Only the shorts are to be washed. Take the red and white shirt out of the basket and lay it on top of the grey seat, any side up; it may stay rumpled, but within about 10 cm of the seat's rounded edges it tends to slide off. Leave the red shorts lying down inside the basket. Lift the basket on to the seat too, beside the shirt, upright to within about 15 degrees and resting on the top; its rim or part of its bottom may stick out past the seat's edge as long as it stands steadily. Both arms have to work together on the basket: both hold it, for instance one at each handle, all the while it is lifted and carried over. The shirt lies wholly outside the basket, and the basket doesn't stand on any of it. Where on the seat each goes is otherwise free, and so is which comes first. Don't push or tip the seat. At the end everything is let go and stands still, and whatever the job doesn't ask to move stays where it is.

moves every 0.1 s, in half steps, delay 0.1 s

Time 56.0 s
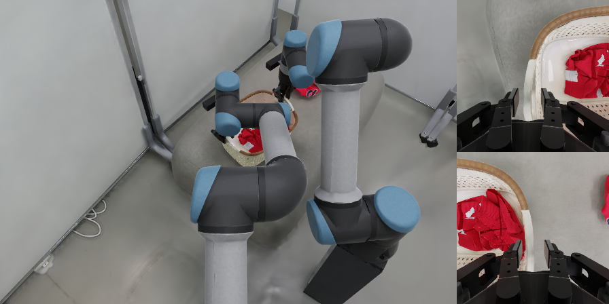C557 R551787497500600500576500565031 L495786449500600499576500565030

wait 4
R500484500 L500484500
R500470500 L500470500
R500442500500500500505 L500442500500500500505
R500418500501500501505 L500416500503500500505
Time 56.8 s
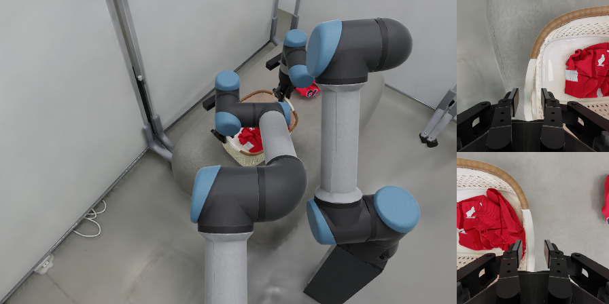C557 R551786496500600499576501565031 L495786449500600499576501565030

R499398501503500500520 L500394503503500500521
R500384503503500500520 L500380503503500500521
R500382503503500500525 L500378503503500500525
R500382503503500500524 L500378503501500501524
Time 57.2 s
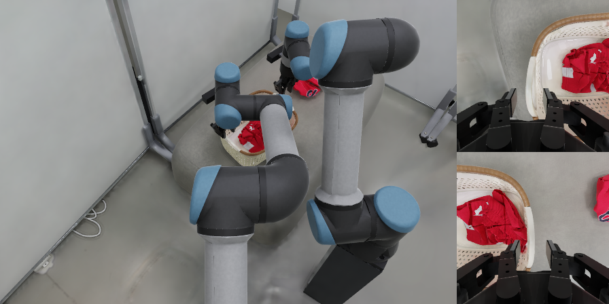C557 R551776496500600499576501565040 L495776449500600499576501565041

R499394501500500500515 L500390503501500501513
R499404501500500500509 L500400503501500501508
R499422501 L501416501
R499436501 L501430501
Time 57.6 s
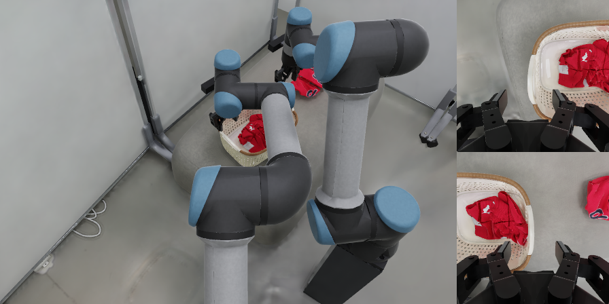C557 R551764496500600499576501565059 L494764449500600499576501565059

R499452501 L501446501
R499464501 L501460501
R499476501 L501470501
R499482501 L501478504
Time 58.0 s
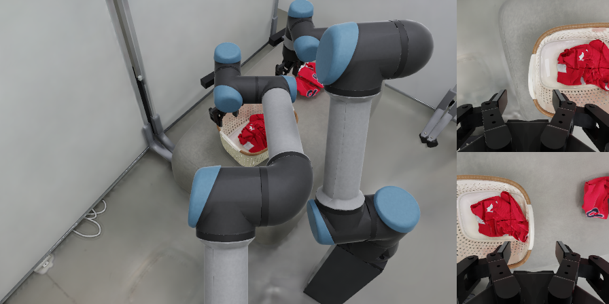C557 R551758496500600499576501565060 L494758448500600499576501565059

R499488501 L501482504
R500490503 L501486504
R500490503 L501490501
R499492501 L501494501
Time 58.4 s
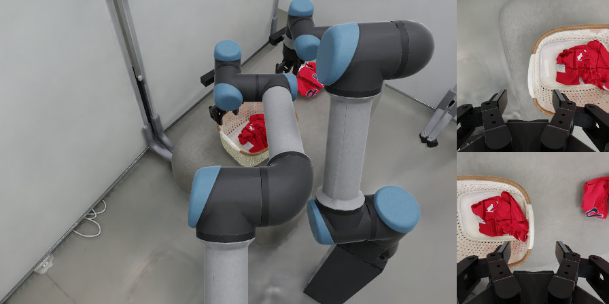C557 R551757496500600499576501565060 L495756449500600499576501565059

R500494500
hold
L499504499
L499504499
